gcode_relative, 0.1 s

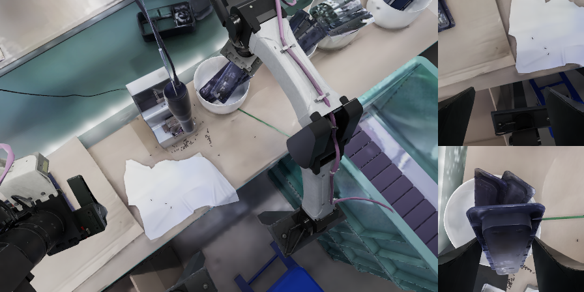R 470 -253 181, 27 -38 -88, -92 -36 -13, 56. L 276 236 283, 45 -8 -89, -13 -99 2, 79. Camera 153 0 759, 23 -13 -96, -50 -87 0

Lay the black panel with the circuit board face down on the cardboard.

T1 G91 G1 X-25.8 Y10.9 Z-5.1 A3.5 B1.3 C0.5 S43.9
T2 G91 G1 X-1.0 Y-22.6 Z-8.4 A-0.7 B-1.9 C-6.5 S78.3
